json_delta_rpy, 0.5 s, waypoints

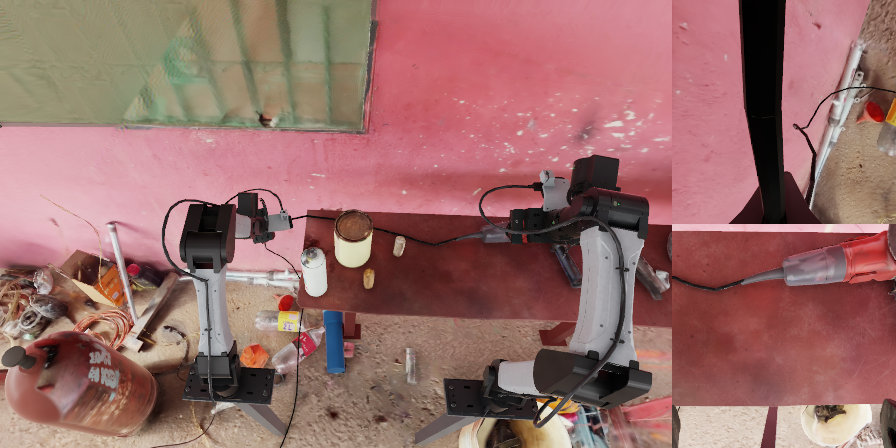R 274 -347 301, 46 2 -89, 3 -100 -1, 98. L 508 301 -60, 60 -16 -78, -79 -28 -55, 4. Camera -184 38 959, 57 4 -82, 5 -100 -1

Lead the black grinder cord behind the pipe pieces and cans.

{"right": {"position": {"x": 0.0, "y": 0.1, "z": 0.2}}, "left": {"position": {"x": -1.1, "y": 0.3, "z": -1.2}, "rotation": {"roll": 0.0, "pitch": 0.4, "yaw": 0.0}, "grip": 0.50}}
